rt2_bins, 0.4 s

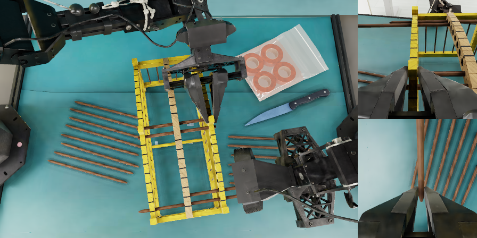R -87 -187 157, 0 1 -100, 99 15 0, 5. L 24 -50 191, -94 -15 -30, -15 99 -1, 9. Camera -135 6 694, 29 1 -96, 0 -100 -1

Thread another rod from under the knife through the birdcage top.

0 127 133 128 126 128 128 255 128 128 128 128 128 128 255
